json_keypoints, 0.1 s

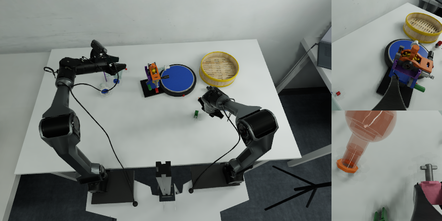R 291 -248 43, 17 -20 -96, -75 -66 0, 21. L 452 176 266, 47 -75 -46, -80 -58 13, 54. Camera -144 -4 924, 46 -1 -89, -6 -100 -1
{"right": {"points": [270.0, -223.2, 158.6, 306.4, -234.0, 42.9, 275.5, -261.4, 43.1]}, "left": {"points": [395.8, 266.2, 321.9, 422.1, 154.4, 271.0, 481.8, 197.6, 261.3]}}

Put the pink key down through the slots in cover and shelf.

{"right": {"points": [267.3, -220.0, 164.4, 299.5, -235.5, 49.1, 281.0, -254.7, 49.6]}, "left": {"points": [395.9, 266.2, 322.0, 421.7, 154.2, 271.0, 482.1, 197.7, 261.3]}}
